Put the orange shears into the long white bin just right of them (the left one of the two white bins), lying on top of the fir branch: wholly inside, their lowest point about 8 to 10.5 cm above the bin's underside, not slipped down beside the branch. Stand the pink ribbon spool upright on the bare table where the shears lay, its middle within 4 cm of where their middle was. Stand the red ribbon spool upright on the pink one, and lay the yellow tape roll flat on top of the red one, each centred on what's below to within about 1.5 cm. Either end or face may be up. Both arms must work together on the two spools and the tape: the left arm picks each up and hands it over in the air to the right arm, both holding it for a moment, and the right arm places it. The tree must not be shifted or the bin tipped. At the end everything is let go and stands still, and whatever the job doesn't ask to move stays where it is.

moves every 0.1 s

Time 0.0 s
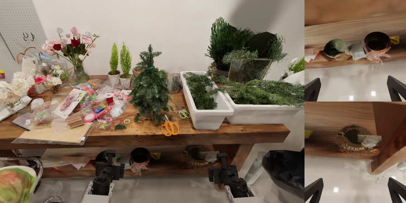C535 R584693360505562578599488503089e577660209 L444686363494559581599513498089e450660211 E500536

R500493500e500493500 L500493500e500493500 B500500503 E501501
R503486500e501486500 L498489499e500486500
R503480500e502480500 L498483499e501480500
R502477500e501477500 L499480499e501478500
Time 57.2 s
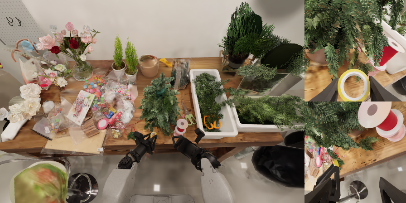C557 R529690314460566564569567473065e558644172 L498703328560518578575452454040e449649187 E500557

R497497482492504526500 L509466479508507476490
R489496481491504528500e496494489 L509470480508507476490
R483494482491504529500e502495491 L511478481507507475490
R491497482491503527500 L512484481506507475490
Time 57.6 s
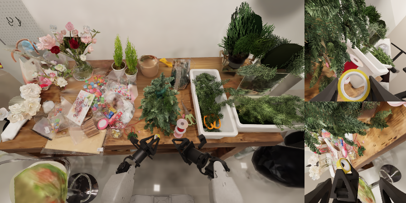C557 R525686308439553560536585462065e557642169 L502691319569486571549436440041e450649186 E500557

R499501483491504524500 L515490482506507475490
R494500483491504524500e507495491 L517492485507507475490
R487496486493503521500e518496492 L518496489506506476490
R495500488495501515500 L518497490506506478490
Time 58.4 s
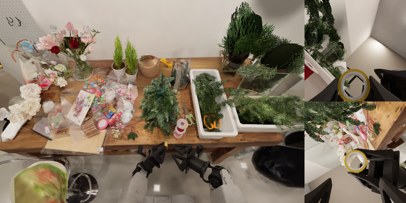C557 R521686301425534557500586448065e565641165 L513688309560442555503433426041e464651197 E500557

R509503499 L502499499501501497490e496500506
R503500499 Le493499504
R497497500 L499498501
R497498500 L494499502
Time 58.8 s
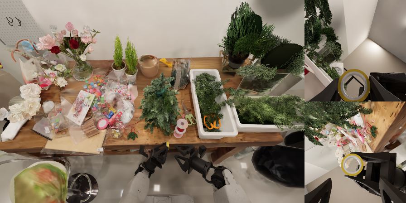C557 R523687301426535557501586448065e570641165 L514688309559440554500433426041e464651198 E500557

L497499501
hold
R501498500
R501498500
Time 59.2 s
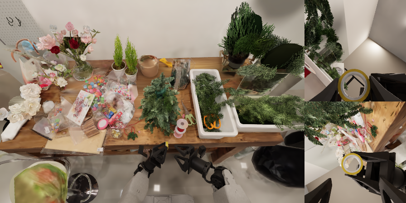C557 R523687301426535557501585448065e570641165 L514688309559440555501433426041e463651198 E500557

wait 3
R498499502
R496500504
R491501509e513503510
R487502513e514505515
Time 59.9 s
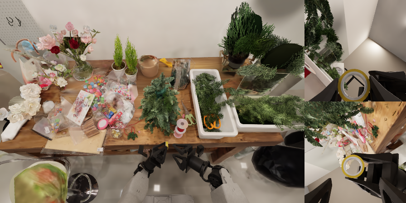C557 R519687302426535557500585448065e571642167 L513688309559440554501433426041e463651199 E500557

R486503515
R490504518
R488503514
R487502510e501503512
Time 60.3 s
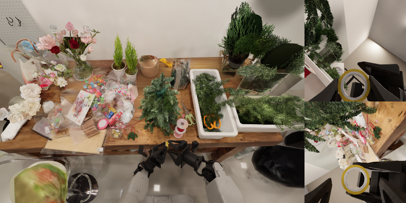C557 R515689308426535557500585448065e573644173 L513688309559440554501433426041e463651199 E500557

R493501506e506501508
R497501504
R503500503500500499460
R502500502500500500460
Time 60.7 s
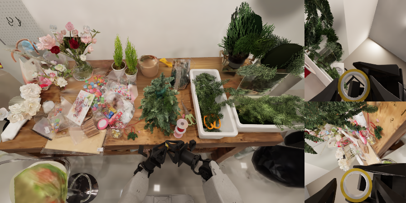C557 R513690309426535557500585448046e573645174 L513688309559440554501433426041e463651199 E500557

R501499501500500500460
R501498501501500500461
R501498501501500500461
R501498501500500500461
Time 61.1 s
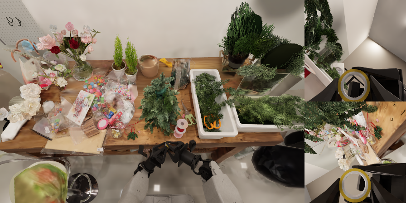C557 R513690309425535557500586448040e573645174 L514688309559440554501433425041e463651199 E500557

R500498501
hold
R500498501
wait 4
L500499500500500500520
L499499500500500500520
L500499500500500500518
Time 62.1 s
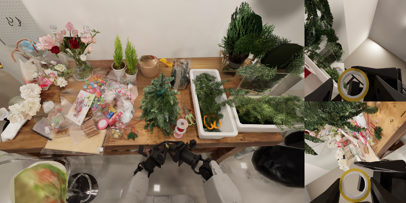C557 R513690309426535557500586448040e574645175 L513688309559440554501433426055e463651199 E500557

hold
R499499498
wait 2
L496498500
L493498500
R501499502501500498490 L482498499
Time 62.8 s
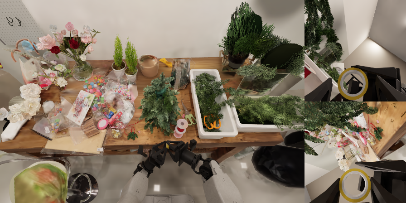C557 R514690309426535557500586448040e574645175 L512688309559440554501433426058e462651198 E500557

R502499503501499495490 L472499498
R504499507502498489490 L461499497
R507497511504496485490 L457500495e471497493
R510494517506495480490e518503517 L460500493e471497493
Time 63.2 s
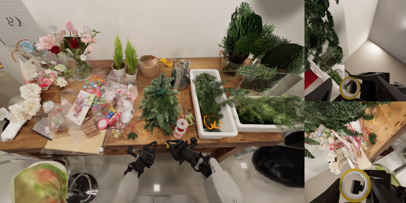C557 R515691311430545556516586451040e576646178 L498688309558440555501433426058e455651197 E500557

R513494520507494476490 L463500494
R514494522507493473490 L475499495
R515493523507494473490 L484499497
R514493523508494473490 L493498498
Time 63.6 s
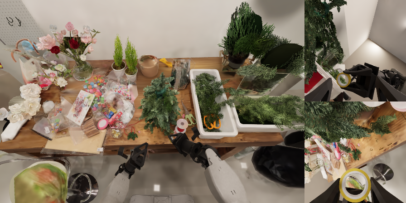C557 R520691318443562554547579459040e582648185 L489689307559441554502433426058e449651196 E500557

R513493523508493473490 L498498498
R515494523507493473490 L500498498
R517493524507494473490e507502528 L501498499
R518494524508494473490e505502526 L501498499e492498500
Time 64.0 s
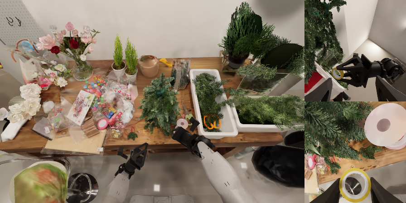C557 R527690327468576557580554473040e588649197 L488689307559440555501433426058e448651196 E500557

R517496522507493473490 L500498499e491498500
R516498520506493473490
R523499523507494472490e504500523 L498498502
R525502524506495475490e500500518 L501498500
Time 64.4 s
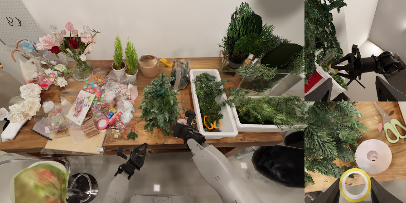C557 R532690333488578562595526485040e590649205 L488689307558440555501433426058e447650196 E500557

R520505520505495478490
R511508516503496484490
R510509516503497487490e494500511
R512511515502499492490e488501505 Le492498502
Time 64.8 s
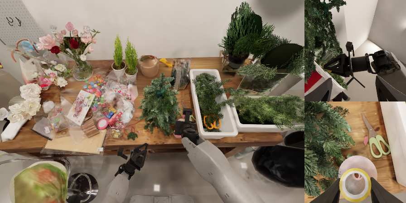C557 R539694341506575566600500491040e590650211 L488689306559440555501433426058e446650196 E500557

R504514510501500497490 Le492498502
R495512503
R497508502 L497498503
R500503503e488501496 L500498501
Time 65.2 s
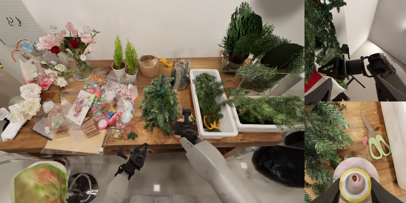C557 R539698342505575566600500492040e588650212 L488689307559440555501433426058e445650196 E500557

R501501503e486501495 L501498500
R498501499
R495502496
R498502497
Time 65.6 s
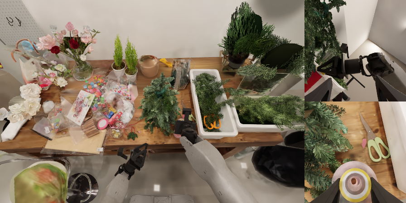C557 R539698343506574567600500491040e585651211 L488688307559440554501433426058e444650196 E500557

hold
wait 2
R500500499499499500518
R500500499499500500518
R500499499500500500517
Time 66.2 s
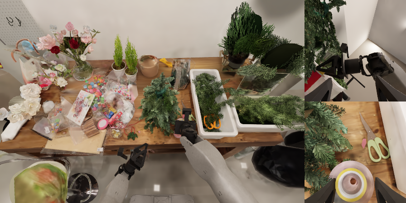C557 R539698344506574567600499492055e585651211 L488689307559440554501433426058e444650196 E500557

hold
hold
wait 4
R500497500
R500495500
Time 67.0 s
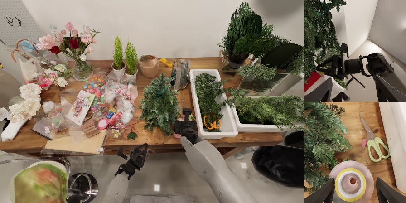C557 R539698343506574567600499492057e585651210 L488689307559440554501433426058e444650196 E500557

R500490497
R500486495
R498482486e490499481
R497481478e488499473
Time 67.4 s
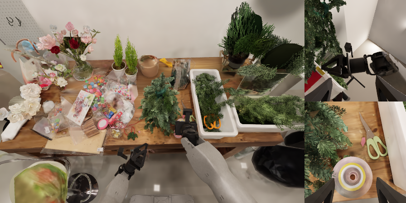C557 R539695341506574567600499492057e584651208 L488689307559440554501433426058e444650196 E500557

R494485469
R489490465
R496492475
R499493485e489497481
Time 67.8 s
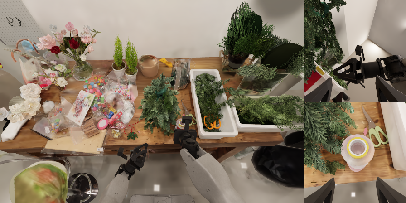C557 R536691328505575566600500493057e582650196 L488689307559440554501433426058e444650196 E500557

R501494495e489498490
R500494500
R496496500
R499496502
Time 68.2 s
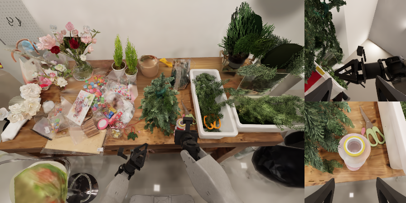C557 R537690327506574566600499492057e580650193 L488689307559440554501433426058e444650196 E500557

R499496502
R500496502
R500497502
R500498501
hold
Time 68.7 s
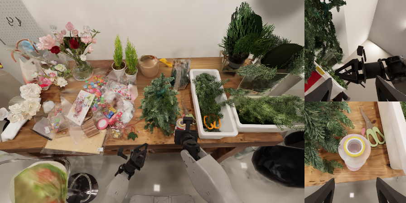C557 R537690327506574567600499492057e580650193 L488689307559440554501433426058e444650196 E500557

hold
hold
hold
hold
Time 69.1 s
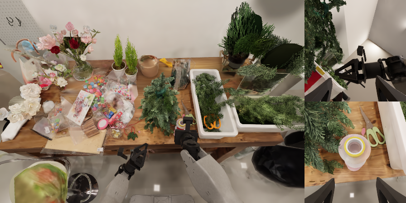C557 R537690327506574567600499492057e580650193 L488689307559440554501433426058e444650196 E500557

hold
hold
hold
hold
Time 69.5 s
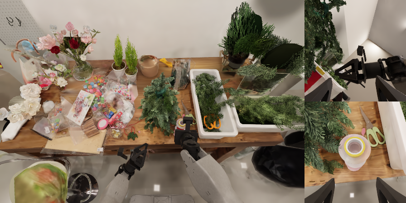C557 R537690327506574567600499492057e580650193 L488689307559440554501433426058e444650196 E500557

R500498500
R500498500
hold
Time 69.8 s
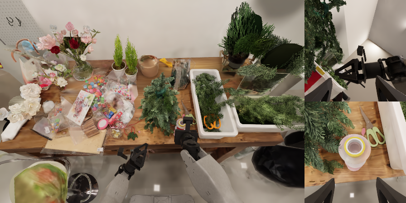C557 R537690327506574567600499492057e580650193 L488689307559440554501433426058e444650196 E500557

done
